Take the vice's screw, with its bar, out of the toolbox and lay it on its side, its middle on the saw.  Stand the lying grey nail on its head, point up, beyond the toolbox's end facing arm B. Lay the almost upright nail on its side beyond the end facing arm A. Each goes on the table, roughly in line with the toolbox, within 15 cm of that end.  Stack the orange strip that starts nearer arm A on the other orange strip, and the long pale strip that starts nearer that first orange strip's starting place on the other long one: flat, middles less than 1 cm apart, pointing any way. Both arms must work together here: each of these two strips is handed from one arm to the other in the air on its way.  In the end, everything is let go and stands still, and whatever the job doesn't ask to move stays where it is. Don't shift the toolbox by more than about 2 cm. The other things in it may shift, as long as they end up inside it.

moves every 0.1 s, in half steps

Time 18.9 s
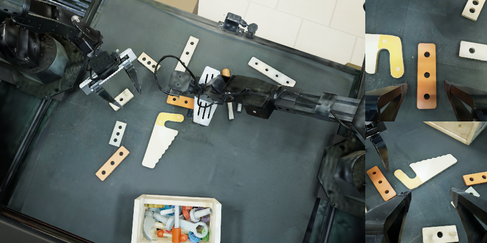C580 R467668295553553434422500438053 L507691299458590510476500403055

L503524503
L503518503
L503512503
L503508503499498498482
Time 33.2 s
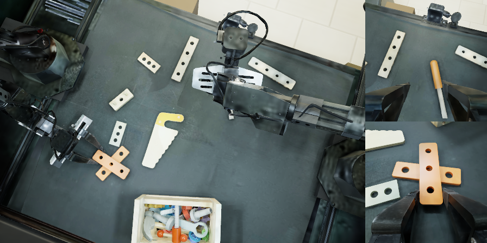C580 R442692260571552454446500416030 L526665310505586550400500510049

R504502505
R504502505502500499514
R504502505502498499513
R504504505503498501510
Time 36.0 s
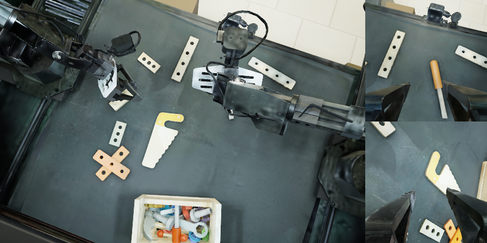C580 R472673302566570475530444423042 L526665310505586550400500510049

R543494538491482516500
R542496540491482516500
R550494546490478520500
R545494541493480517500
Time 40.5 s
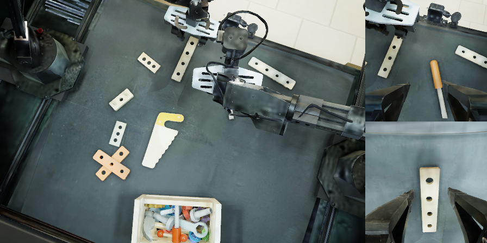C580 R507688345502600498592497460046 L526665310505586550400500510049

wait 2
R500518500501498504500
R502534499499498504500
R504538499
R502538499
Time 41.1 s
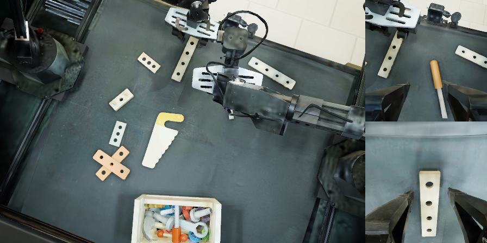C580 R507690345502600499592498461046 L526665310505586550400500510049

R499532498
R497532499
R497526499
R495520498
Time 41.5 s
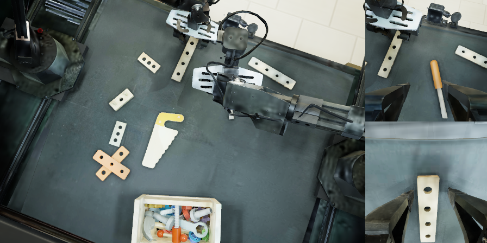C580 R508693346502600499592497461046 L526665310505586550400500510049

R495518498498498505490
R495516498498498505490
R493516498499500504494
R496514499
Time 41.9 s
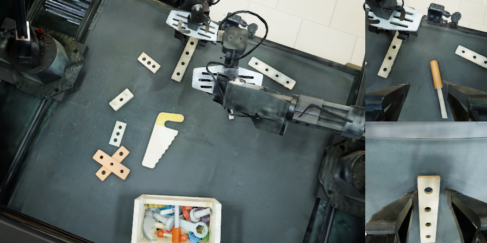C580 R508693345501600498592498461037 L526665310505586550400500510049

R496514499
R496512499
R496512499499500503477
R495512498499500503477
R497512497499500503486
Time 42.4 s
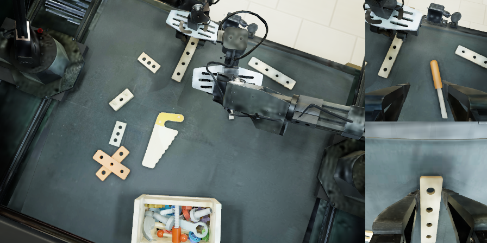C580 R507693346501600498592498462029 L526665310505586550400500510049

R497510497501500502487
R497510497501500502487
R501480496
R503450497499498503490
R539422497500486500490
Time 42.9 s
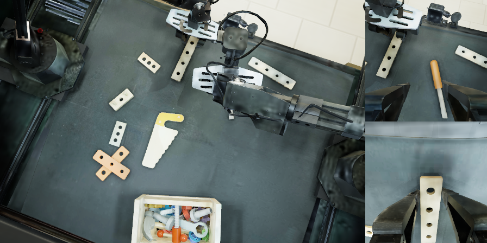C580 R508690346499600498593501464029 L526665310505586550400500510049

R578400498501472497490
R602400495501464496490
R607414489502464499490
R573440478502476499490
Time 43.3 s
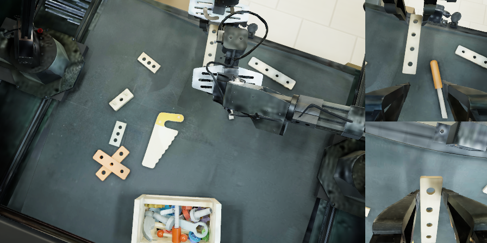C580 R524676346500600498599500486029 L526665310505586550400500510049

R537464472500490500490
R518478472
R510482475499500498490
R511482477
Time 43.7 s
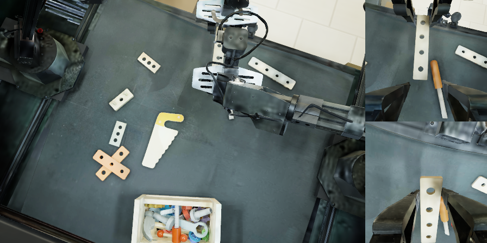C580 R527674343499600498599501490029 L526665310505586550400500510049

R509482478501498497490
R509482478
R509484478
R505486483
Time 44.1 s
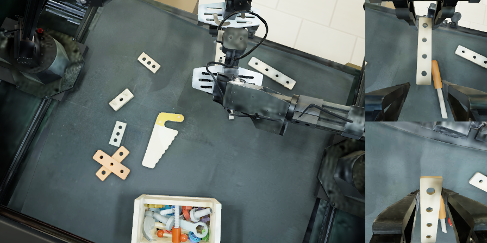C580 R528673340499600498600501491029 L526665310505586550400500510049

R505486490
R504486492
R504486494
R502488495
R502488495
R503488497
R502488495
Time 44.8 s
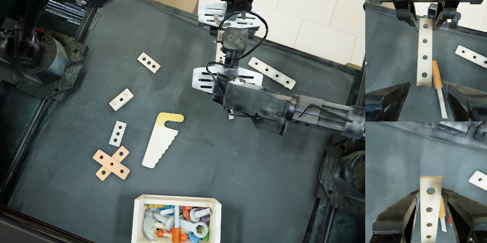C580 R528673340499600498600500490029 L526665310505586550400500510049

R501490497
R501492497
R500492500
R500492500
R500492500
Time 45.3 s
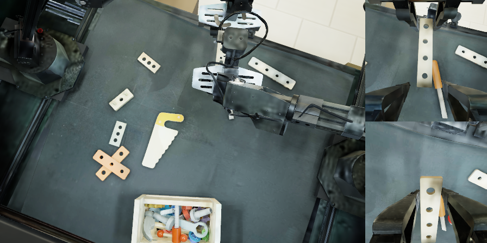C580 R528672339500600499600500490029 L526665310505586550400500510049

R500496500
hold
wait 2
L502514506501502502500
L500526506
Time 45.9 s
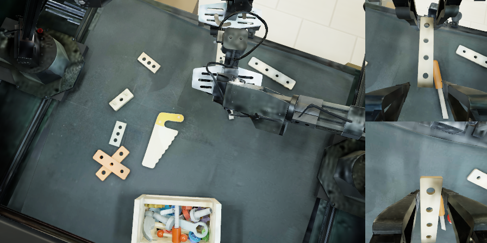C580 R528671339500600499600500490029 L525666310504586551401499510049

L503534509499502503500
L505526509
L506522511
L507520512
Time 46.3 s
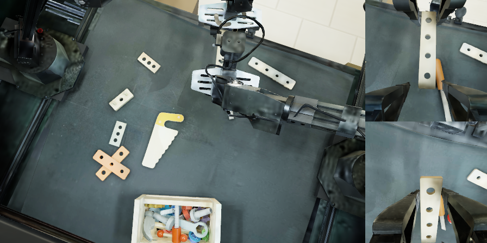C580 R528671339500600499600500490029 L525670310503586550400498510049

L509520512
L507518512501504502500
L509514512
L507514512
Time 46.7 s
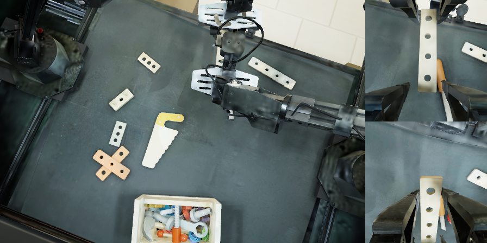C580 R528671339500600499600500490029 L525672311502586550401497510049

L509516512
L508512510
L509506507
L507504508500502500488
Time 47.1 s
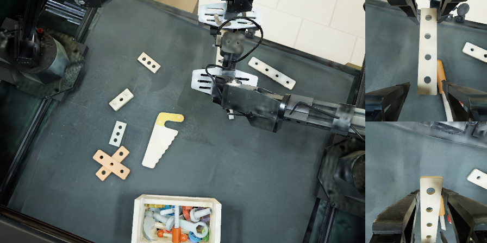C580 R528671339500600499600500490029 L525674312502586550401497510047

L506504506500502500488
L506502506499502498493
L508502505
L506502504
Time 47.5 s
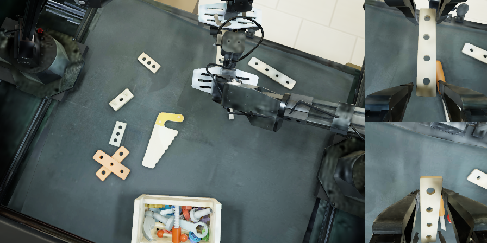C580 R528671339500600499600500490029 L525674313503586550401497511038

L503502503
L502502499500500500477
L500500500500500500477
L500500500500500500487
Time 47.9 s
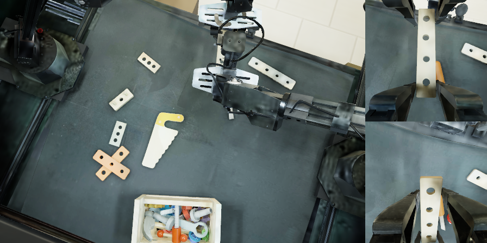C580 R528671339500600499600500491029 L526674313503586550401497511028

L500498500500500500488
L500498500500500500488
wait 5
R500500500500498500522
R499500498500500500522
R500500500500500500515
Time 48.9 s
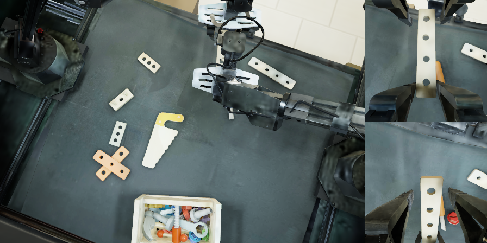C580 R528672339500600499600500491048 L526674313503586550401497511028

hold
hold
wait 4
R497472514
R494446530499504498500
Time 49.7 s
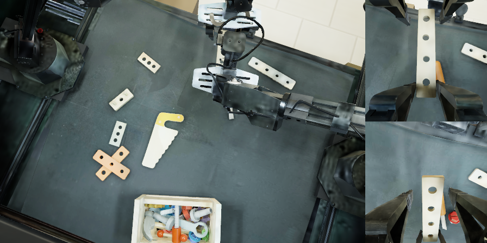C580 R528670339499600499599500489048 L526674313503586550401497511028

R498450529
R474466535499512498500
R447478536499522498500
R436482534499524498500
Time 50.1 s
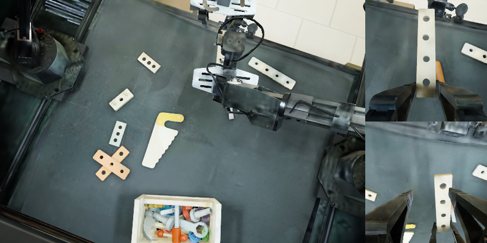C580 R522663344500600498598499479048 L526674313503586550401497511028

R430488536501526497500 L511500490
R426494535501528497500 L522498479
R431496531499526498500 L527494473500502500490
R429496534500526500500 L544486482501504502490
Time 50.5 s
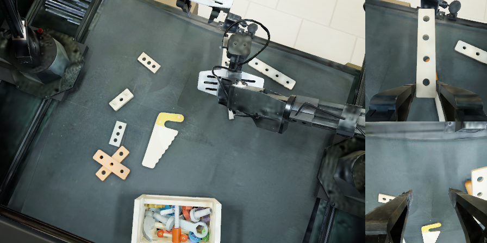C580 R510661349502600499592498461048 L530675311505587550401499513028

R427498535500528500500 L562486488
R431500531500526500500 L568488495503504501490
R430502529500526500500 L575490501503508501490
R427502526500528500500 L582492503501508502490
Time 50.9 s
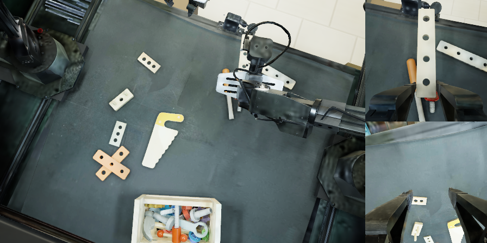C580 R497659354503600499583497444048 L542674309507586550401499515028

R430502523500526500500 L577494502501506502490
R431500516500526500500 L580502503500506500490
R429502509498528501500 L581510501500506500490
R434502505498526501500 L575514501
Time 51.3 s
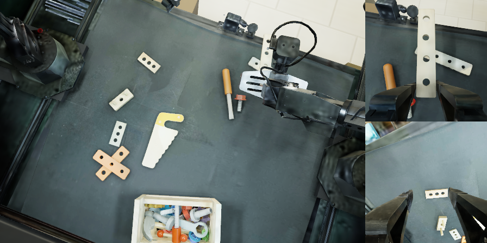C580 R485657356504600500571497430048 L556674310508586550402499518028

R432502495498528501500 L562536501500506500490
R429500485498530501500 L549558499501508497490
R439502484499526503500 L535560498499506498490
R440502475499526503500 L522560496
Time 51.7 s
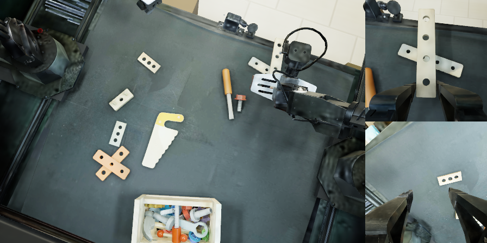C580 R473655354506600500557496418048 L563682310510586550402498522028

R437502465499528503500 L514556497
R440502464499528503500 L509550495
R442502457497530503500 L509534495
R438502452497530503500 L507518495
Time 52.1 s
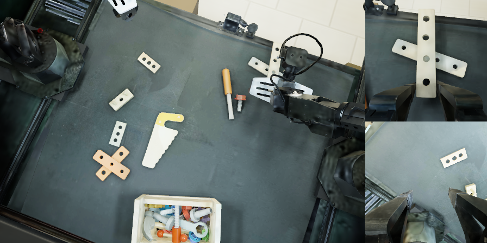C580 R462653348507600500541497409048 L564688310510586550402498522028

R441502455498528505500 L507512495
R441502453498530505500 L508510497
R438502452498532505500 L507510495
R444502456498530505500 L507510495
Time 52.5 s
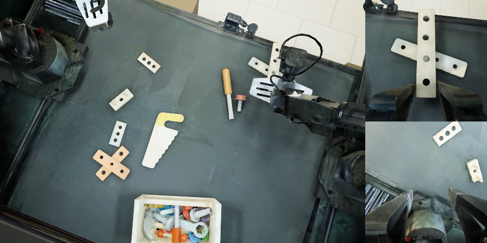C580 R451650340508600499523497403048 L564688310510586550402499522028

R446502451498530505500 L508508497
R447502442498534505500 L503504497
R456504448498530505500
R463502443498532507500
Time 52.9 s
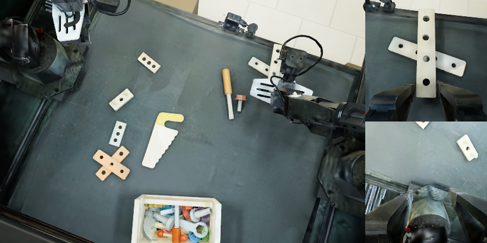C580 R443648331510599498504497400048 L565689310510586549402499522028

R466502436498534507500
R473504442499530509500
R481504437501530508500
R488504432501530508500
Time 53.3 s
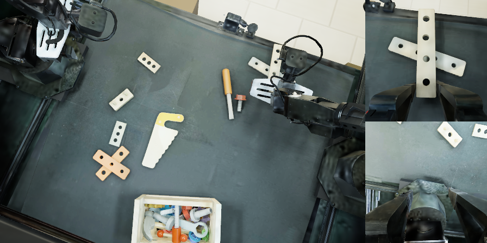C580 R438647320510599495485497401048 L565689310511586549402499522028

R493504432500530506500
R500502430502528506500
R507500425504528505500
R511500424504530505500
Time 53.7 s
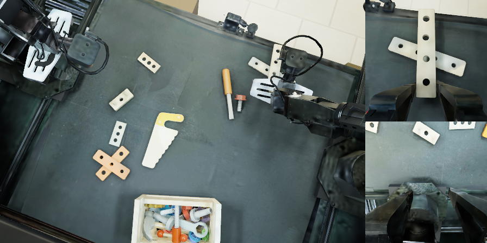C580 R436646308509599494467497406048 L565689310511586549402499522028

R512500421503532503500
R513500419503530503500
R510500420503528503500
R510502422503526503500
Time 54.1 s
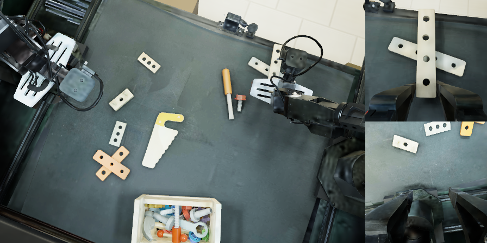C580 R437645295508599493449498414048 L565689310511586549402499522028

R510502428503524503500
R511504436503522503500
R510506445503518503500
R509506461503512503500
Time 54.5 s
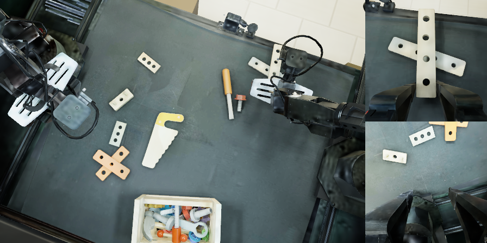C580 R437643286507599492439498421048 L565689310511586549402499522028

R507508468503510503500
R508508469503510503500
R506508470505510502500
R506508470503510503500
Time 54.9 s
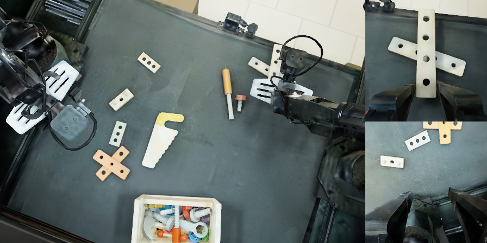C580 R438643282507599491435498424048 L565689310511586549402499522028

R505510473503508503500
R506510475503506503500
R506510475503508503500
R505510479503506503500
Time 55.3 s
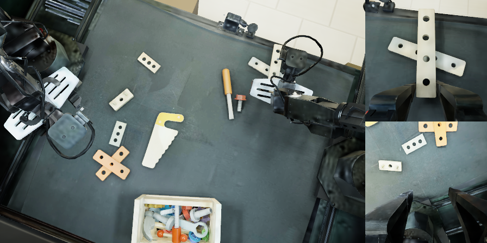C580 R438643279507599491432498426048 L565689310511586549402499522028

R505510485503504503500
R504512488506502504500
R505512490506502504500
R505510490
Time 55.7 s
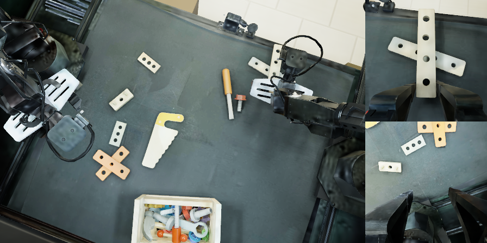C580 R438643279507599492432498427048 L565689310511586549402499522028

R505512490
R504508492
R501506496
hold
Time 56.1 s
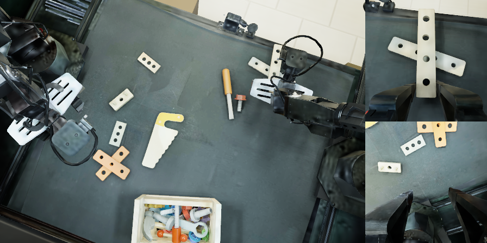C580 R438644278506600493431499427048 L565689310511586549402499522028

hold
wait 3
L497510497502502499490
L497524491500504500490
L497524491
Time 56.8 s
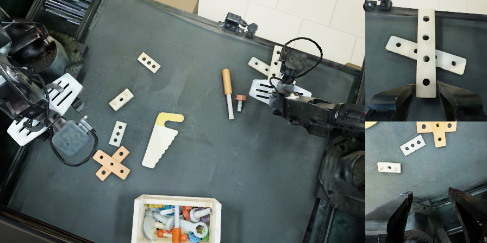C580 R438644277505600493431499427048 L565691309512586549403499525028

L496520495
L497510497
L499506498
hold
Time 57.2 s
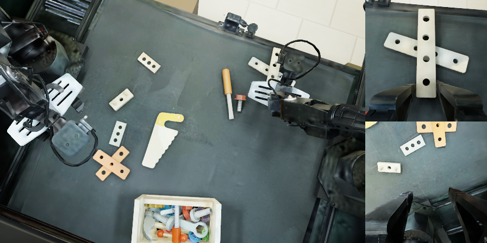C580 R438644277505600493431499427048 L564693309511586549403499525028

hold
L497502499501500497516
L497502499501500497516
L497500499500498500511
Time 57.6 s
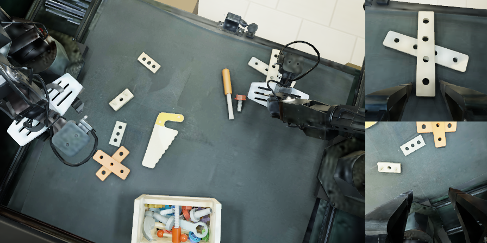C580 R438644277505600493431499427048 L565693309512586549403500525042

hold
hold
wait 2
R523504481499508498500 L499470498
R545508458497516499500 L499440496
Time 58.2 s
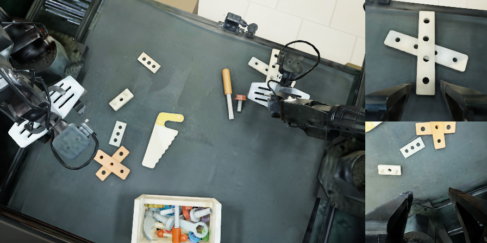C580 R440644275506600493428499430048 L565691308512587549403500523042

R538508465498512501500 L497444499
R544506463498512501494 L491450488500494500500
R552506456500516500494 L489452476497484499500
R562506448500518500500 L488448468497478499500
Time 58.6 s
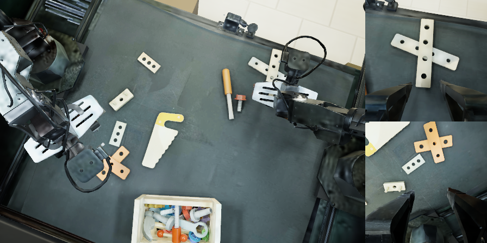C580 R448646267505600492421499439044 L565683305510587548402502517042

R547502464500512500500 L492460477498486501500
R546502462498512501495 L494474472497484499500
R554502455497516499495 L499480467495478498500
R562502448497518499500 L498480458494474496500
